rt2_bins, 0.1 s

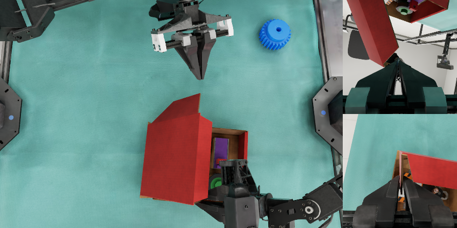R -195 -54 175, 3 79 -62, 99 4 10, 2. L 48 -57 217, -83 -18 -53, 33 -92 -21, 0. Camera -160 13 786, 22 -2 -98, -1 -100 2

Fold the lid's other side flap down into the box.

0 128 128 128 128 128 128 253 129 130 125 128 128 128 255
